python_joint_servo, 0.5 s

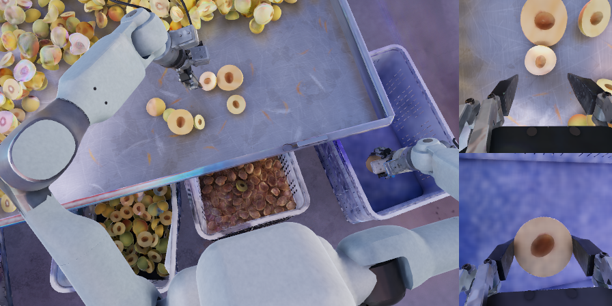R joints -52 5 -35 79 -6 14 -22, 267 -567 118, 21 10 -97, 97 10 22, 68. L joints 125 75 -76 -70 -71 22 51, 590 -16 480, 8 -34 -94, -99 5 -10, 65. Camera 84 31 1438, 26 -7 -96, -26 -96 0
right.servo_j([-0.900, 0.088, -0.607, 1.377, -0.099, 0.252, -0.392])
right.gripper.move(0.068)
left.servo_j([2.188, 1.309, -1.332, -1.221, -1.240, 0.377, 0.895])
left.gripper.move(0.065)

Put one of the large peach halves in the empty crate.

right.servo_j([-0.901, 0.091, -0.609, 1.375, -0.100, 0.251, -0.389])
right.gripper.move(0.065)
left.servo_j([2.192, 1.310, -1.341, -1.222, -1.239, 0.377, 0.892])
left.gripper.move(0.066)
